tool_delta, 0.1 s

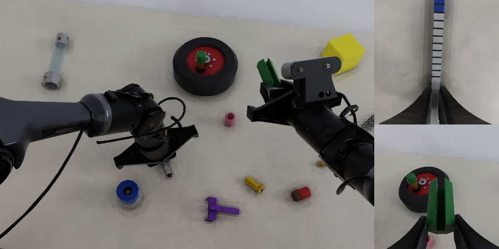R 155 550 380, -31 49 81, 95 14 27, 27. L -50 707 315, 11 99 12, 92 -15 35, 7. Camera 722, 0 87 49, 100 0 0

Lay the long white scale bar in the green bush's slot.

R500508499498499499473 L509509473497503505493
